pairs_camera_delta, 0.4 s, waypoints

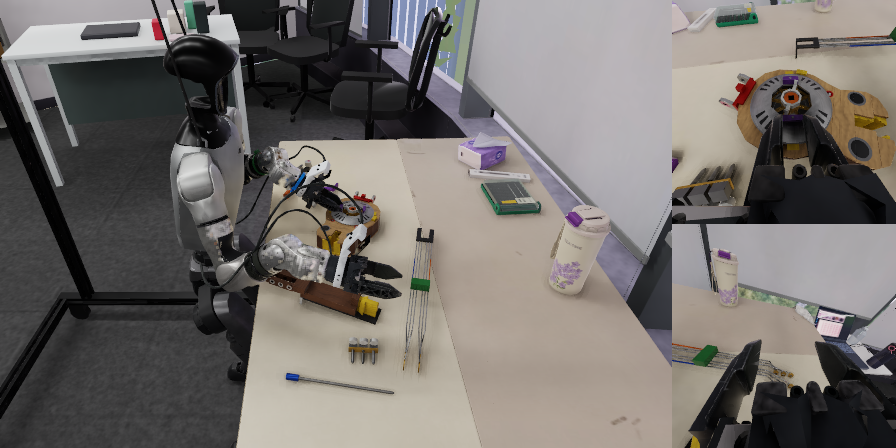R 108 107 873, 97 23 -3, -12 37 -92, 62. L 6 -47 1258, 85 48 21, -14 59 -80, 22. Camera 768, 0 -81 -59

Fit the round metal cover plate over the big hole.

R: position x=+0 y=+0 z=+0 rotation rx=+0.0 ry=+0.0 rz=+0.1 | L: position x=-1 y=+0 z=+2 rotation rx=+0.1 ry=+1.8 rz=+1.8 grip=-15
